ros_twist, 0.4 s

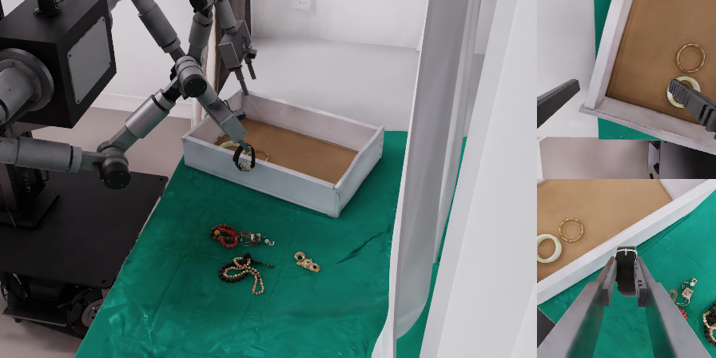R 469 44 184, 36 31 -88, 66 -75 0, 16. L 393 401 165, 30 0 -95, 1 -100 1, 92. Camera 880 -1479 1275, -18 78 -61, 98 22 0

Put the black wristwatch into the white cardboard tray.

right_twist: {linear: {x: -0.001, y: 0.131, z: 0.120}, angular: {x: 0.20, y: -0.20, z: 0.77}}
right_gripper: {position: 0.000}
left_twist: {linear: {x: 0.000, y: 0.000, z: 0.000}, angular: {x: 0.00, y: 0.00, z: 0.00}}
left_gripper: {position: 0.092}
